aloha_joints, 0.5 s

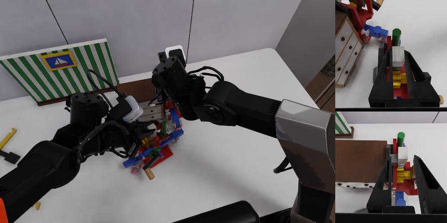R joints 41 114 -98 22 -34 24, 437 -83 195, 85 0 -53, -1 -100 -1, 26. L joints -37 102 -72 6 -29 21, 315 2 170, 25 -81 -54, -95 -31 3, 14. Camera 58 25 663, 51 -13 -85, -26 -97 0
[-0.645, 1.782, -1.262, 0.101, -0.511, 0.374, 0.15, 0.713, 1.996, -1.709, 0.381, -0.594, 0.418, 0.28]

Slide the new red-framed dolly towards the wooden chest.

[-0.421, 1.887, -1.549, 0.560, -0.898, 0.831, 0.00, 0.715, 1.993, -1.708, 0.383, -0.601, 0.423, 0.29]
